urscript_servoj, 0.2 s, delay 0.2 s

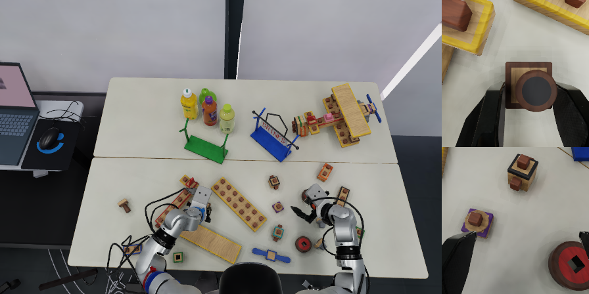R joints -26 -47 2 6 16 36 55, 326 -205 78, 54 53 -65, 70 -71 -1, 81. L joints -40 46 -24 -8 -87 68 39, 306 126 35, 46 -18 -87, -34 -94 1, 31. Camera 41 49 1048, 44 2 -90, 2 -100 -2
servoj([-0.4569, -0.8199, 0.0360, 0.0988, 0.2735, 0.6332, 0.9683]) # right
rq_move(1) # right
servoj([-0.7003, 0.8050, -0.4228, -0.1319, -1.5102, 1.1858, 0.6782]) # left
rq_move(159) # left

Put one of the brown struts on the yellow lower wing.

servoj([-1.0559, 0.8122, -0.5995, 0.0863, -1.2814, 1.2680, 0.2431]) # left
rq_move(203) # left
